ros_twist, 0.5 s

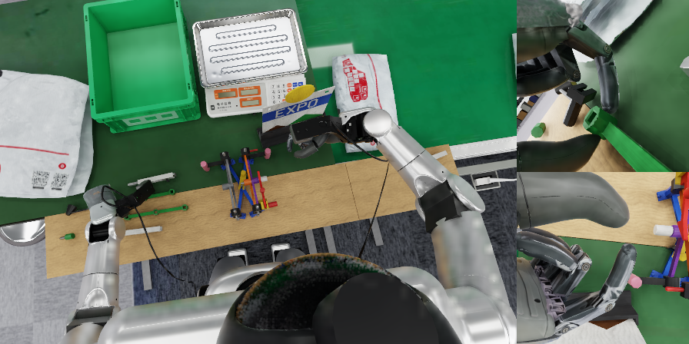R 376 -110 207, -70 55 -45, 69 38 -61, 18, tips 64 141 101, 66 140 131, 26 100 80, 23 99 84, 8 124 87. L 335 439 7, -12 23 -97, -90 -44 0, 17, tips 38 -136 106, 22 -134 144, -11 -109 87, -17 -111 85, -26 -133 88. Camera 155 10 1008, 22 -3 -98, -13 -99 0

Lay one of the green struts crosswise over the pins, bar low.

right_twist: {linear: {x: 0.000, y: 0.000, z: 0.000}, angular: {x: 0.00, y: 0.00, z: 0.00}}
right_gripper: {position: 0.022}
right_thumb: {thumb_x: 0.000, thumb_y: 0.000, thumb_z: 0.000}
right_index: {index_x: 0.000, index_y: 0.000, index_z: 0.000}
right_middle: {middle_x: 0.000, middle_y: 0.000, middle_z: 0.000}
right_ring: {ring_x: 0.000, ring_y: 0.000, ring_z: 0.000}
right_little: {little_x: 0.000, little_y: 0.000, little_z: 0.000}
left_twist: {linear: {x: 0.001, y: -0.002, z: 0.013}, angular: {x: 0.00, y: 0.00, z: 0.00}}
left_gripper: {position: 0.000}
left_thumb: {thumb_x: 0.000, thumb_y: 0.000, thumb_z: 0.000}
left_index: {index_x: 0.000, index_y: 0.000, index_z: 0.000}
left_middle: {middle_x: 0.000, middle_y: 0.000, middle_z: 0.000}
left_ring: {ring_x: 0.000, ring_y: 0.000, ring_z: 0.000}
left_little: {little_x: 0.000, little_y: 0.000, little_z: 0.000}
